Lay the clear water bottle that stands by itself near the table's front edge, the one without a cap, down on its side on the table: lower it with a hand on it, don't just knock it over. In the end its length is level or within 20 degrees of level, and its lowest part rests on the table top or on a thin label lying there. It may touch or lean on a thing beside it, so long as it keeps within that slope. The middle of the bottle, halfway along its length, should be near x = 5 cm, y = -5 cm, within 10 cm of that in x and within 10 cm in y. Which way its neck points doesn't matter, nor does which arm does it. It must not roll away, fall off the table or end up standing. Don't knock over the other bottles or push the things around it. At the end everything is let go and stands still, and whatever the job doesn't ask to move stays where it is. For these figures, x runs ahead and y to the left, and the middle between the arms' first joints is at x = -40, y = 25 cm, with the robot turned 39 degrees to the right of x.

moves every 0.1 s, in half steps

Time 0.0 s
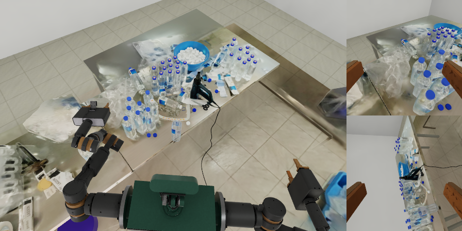C558 R627714316507533594500594467072e677737223 L407717399505539592600498495072e408758370

L514508495502504500500
L529516490506510498500
L553530484508516497500
L569542479508520497500
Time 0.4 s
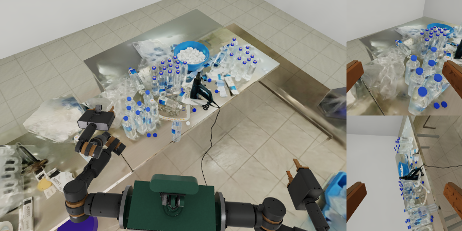C558 R627714316507533594500594467072e677736223 L415722397513535593599498487072e413765367

L585556478510522497500
L595564480512524497500
L599572481510526497500
L599574483508524495500
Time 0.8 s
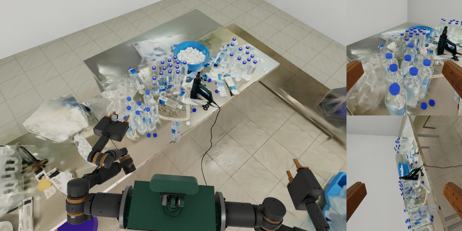C558 R627714316507533594500594467072e677736223 L435734393529525592595501470072e431787349

L601580483505520490500
L597586483505518492500e541628303
L595588485506516496500e514608295
L593590488504514494500
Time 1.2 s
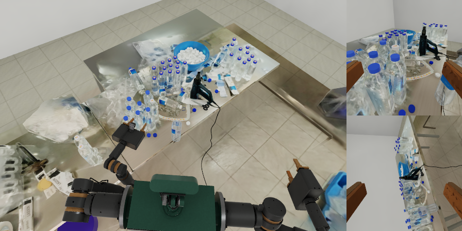C558 R627714316507533594500594467072e677736223 L457749391542516589590500457072e441811310

L591594486502512496500
L587592486504508498500
L587590486504504496500
L587590486502502496500
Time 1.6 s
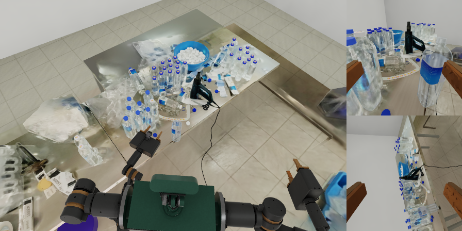C558 R627714316507533594500594467072e677736223 L479767388548510587588500452072e431820279

L587590484502500498500
L585588482502498498500e525474392
L575576483500494498500e547460401
L561566484498492498500
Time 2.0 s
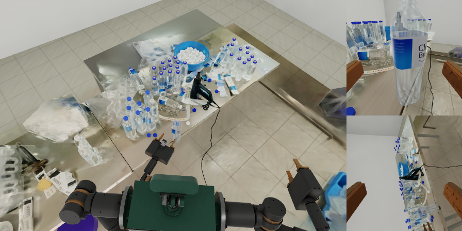C558 R627714316507533594500594467072e677736223 L497784384546508588589502454072e435816259

L543546487500494498500
L525532490498494498500
L510516495
hold
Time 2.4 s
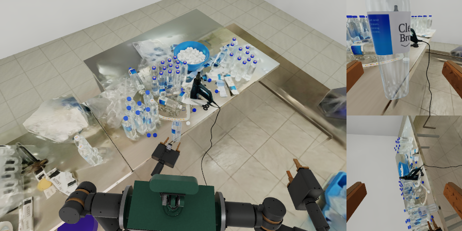C558 R627714316507533594500594467072e677736223 L503790382544509589590501456072e442810251

L496496500
L496496500
hold
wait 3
L503506508500490500500
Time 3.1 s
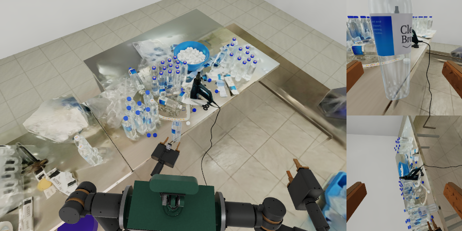C558 R627714316507533594500594467072e677736223 L503789383544508590590501456072e442809250

Re500500500 L503506508500492500500e533474484
Re500500500 L500506502e492506507
Re500500500 Le481518513
Re500500500 Le481518513
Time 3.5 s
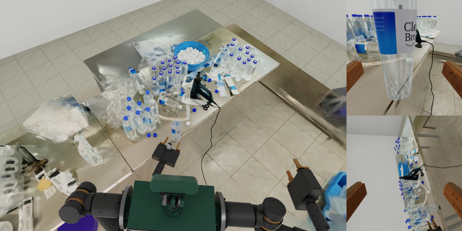C558 R627714316507533594500594467072e677736223 L502790384540508591592500460072e445807249

L503506508502490500500
Re500500500 L503506508502490500500e527478488
Re500500500 L500510500e485516513
Re500500500 Le473526520
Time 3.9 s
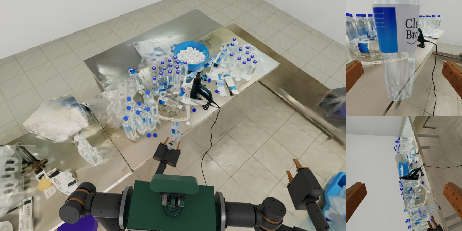C558 R627714316507533594500594467072e677736223 L503791384536508593593500464072e446806249

Re500500500 Le475524520
Re500500500 Le475524522
Re500500500 Le473524522
L505512520500484500500
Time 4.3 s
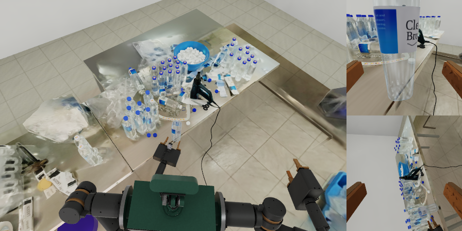C558 R627714316507533594500594467072e677736223 L503791385533507594594500466072e444809252

Re500500500 L505512520500484500500e530484506
Re500500500 L498508506e489514519
L501512520500484500500
L509518547502472500500
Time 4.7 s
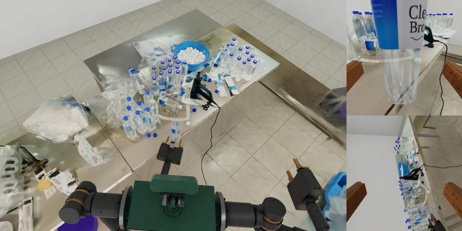C558 R627714316507533594500594467072e677736223 L505795390522509597597500477072e449807256

L510520561502472500500
L506508558504480500500
L502500552504488500500
L497496540504494498500
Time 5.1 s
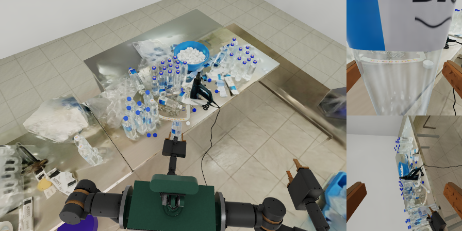C558 R627714316507533594500594467072e677736223 L507799401511509599599501489072e454807268

L494492528504496498500
L491492517504496500494
L491492509504496500494
L490492505504496498487
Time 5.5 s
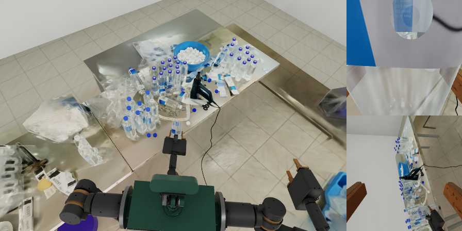C558 R627714316507533594500594467072e677736223 L507799403511509599599501489068e455807271

L490492505504496498487
L492492505504498500487
L492492503504498500487
L494496500502498500487
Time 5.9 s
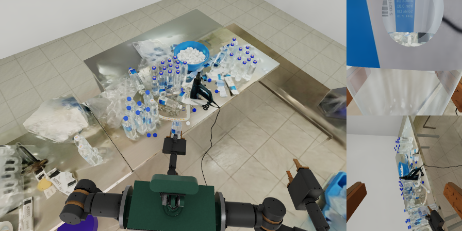C558 R627714316507533594500594467072e677736223 L507799404510508599599500490059e455807271

L496496502502498500494
L498498502502500500494
L500498500500500500494
L498500500500500500504
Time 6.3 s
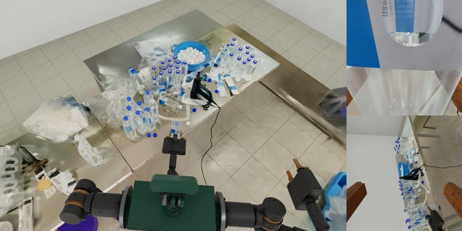C558 R627714316507533594500594467072e677736223 L506799404510508599600501490059e455807271

hold
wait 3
L496484500496506500500
L490470503492514501500
L481466509484528501500
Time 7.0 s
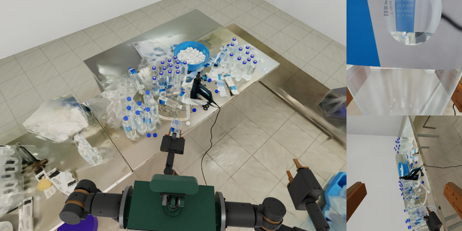C558 R627714316507533594500594467072e677736223 L505796404518513598598502482059e457805269

L475468512474540504500e482522537
L469472514462552509500e438562618
L487474511455568517500e440554676
L506478502446574528500e476510702
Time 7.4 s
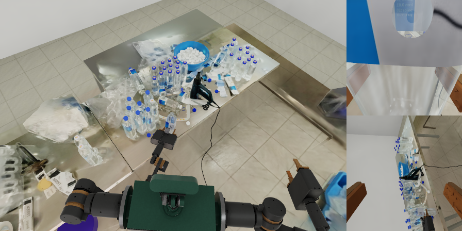C558 R627714316507533594500594467072e677736223 L497798408536542583592500460059e454807284

L506476496444570536500e510462710
L496474496448552538500e529426692
L482486501451532541500e529410658
L482498503455520543500
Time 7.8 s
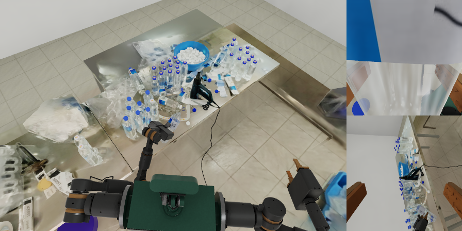C558 R627714316507533594500594467072e677736223 L495799405539582542573500432059e458794320

L484506503457514545500
L486514499457512545500
L486520497457512547500e492414587
L488530501465510542500e487426573
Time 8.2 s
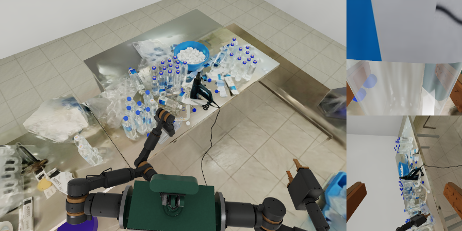C558 R627714316507533594500594467072e677736223 L492804404510599508565499424059e459776338

L486540505471506540500
L494542500480502525500
L498534502493502511500
L498520500
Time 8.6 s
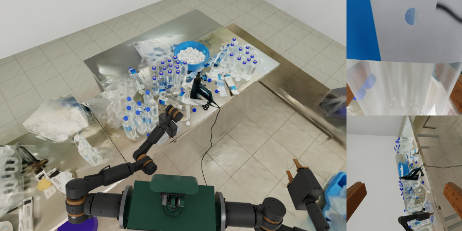C558 R627714316507533594500594467072e677736223 L491812404494600495564500423059e458768345

L498504500
hold
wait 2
L500510500
L502518500500498498500
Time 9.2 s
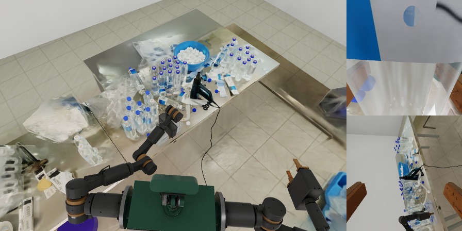C558 R627714316507533594500594467072e677736223 L491814404494600495564500423059e458769345

L500520498
L500516498
L500516500
L500514500
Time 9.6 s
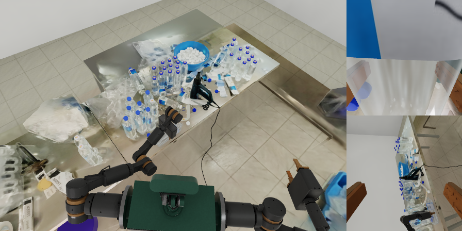C558 R627714316507533594500594467072e677736223 L491816404494600495564500423059e457770344

L500508500
hold
hold
hold
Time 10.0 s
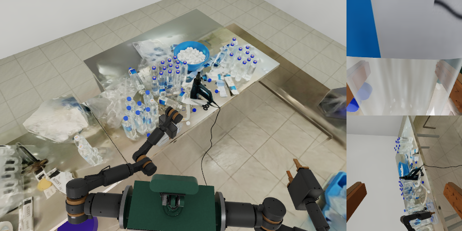C558 R627714316507533594500594467072e677736223 L491817404494600496564500423059e457770344

L500502498498500502514
L500502498498502502514
L500482500500502502507
L500466500
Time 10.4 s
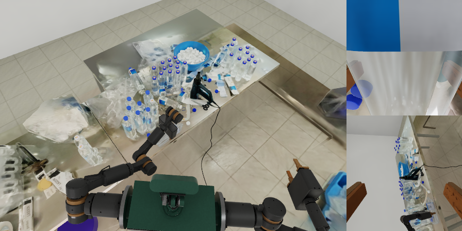C558 R627714316507533594500594467072e677736223 L491815404493600495564501423072e458769344

L500442494502500498500
L501422488504500494500
L503418480507500489500
L502416472511500487500
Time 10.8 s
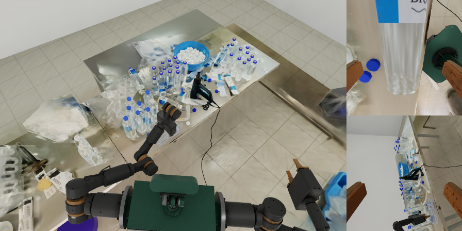C558 R627714316507533594500594467072e677736223 L491800402498600499565501424072e460767343

L504440474509502489500
L502464478505502492500e496512498
L501484488e490510505
hold
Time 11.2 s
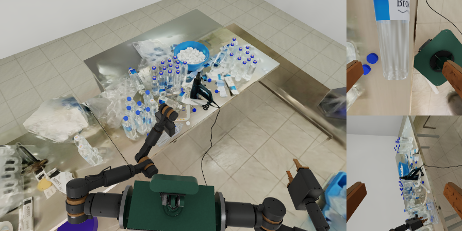C558 R627714316507533594500594467072e677736223 L491790397504600504564500423072e461769342

hold
hold
hold
hold
hold
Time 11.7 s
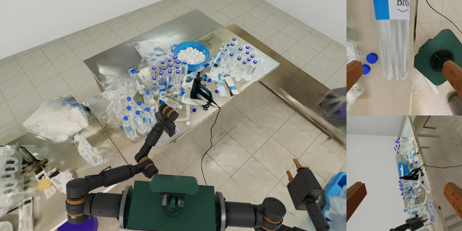C558 R627714316507533594500594467072e677736223 L491791397504600504564500423072e461769342

hold
hold
hold
hold
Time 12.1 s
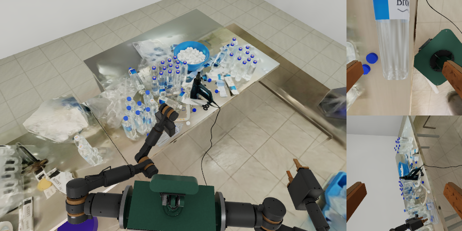C558 R627714316507533594500594467072e677736223 L491791397504600504564500423072e461769342

hold
hold
hold
hold
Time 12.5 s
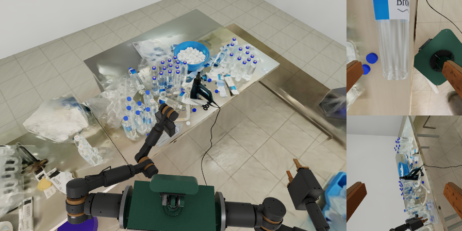C558 R627714316507533594500594467072e677736223 L491791397504600504564500423072e461769342

done
